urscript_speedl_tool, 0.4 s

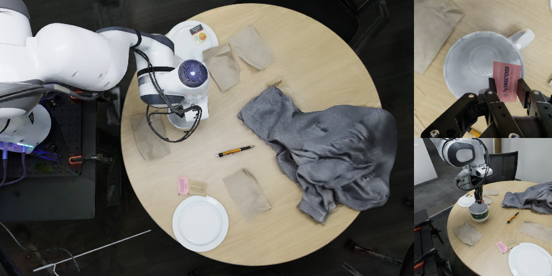R -47 1260 258, -4 100 -1, 60 3 80, 33. Camera 1381, 0 99 12, 100 0 0

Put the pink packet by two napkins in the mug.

speedl(in_tool([0.013, -0.024, 0.102, 0.00, 0.00, -0.01]), a=5)
rq_move(210)
